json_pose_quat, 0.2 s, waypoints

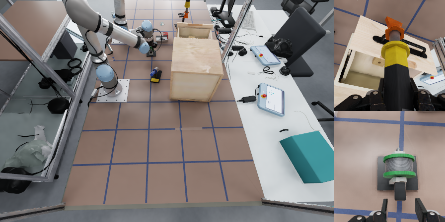R 309 31 110, -1 37 -93, 100 7 2, 42. L 632 202 453, 20 -55 -81, 93 36 -1, 35. Camera 424 -1124 996, 2 48 -88, 100 -2 2
{"right": {"position": [0.309, 0.031, 0.110], "rotation": [0.134, -0.669, -0.719, -0.135], "gripper": 0.042}, "left": {"position": [0.632, 0.202, 0.453], "rotation": [0.253, 0.536, 0.785, -0.181], "gripper": 0.035}}

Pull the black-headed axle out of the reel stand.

{"right": {"position": [0.309, 0.031, 0.111], "rotation": [0.133, -0.668, -0.720, -0.137]}, "left": {"position": [0.604, 0.293, 0.393], "rotation": [0.253, 0.532, 0.787, -0.181], "gripper": 0.000}}
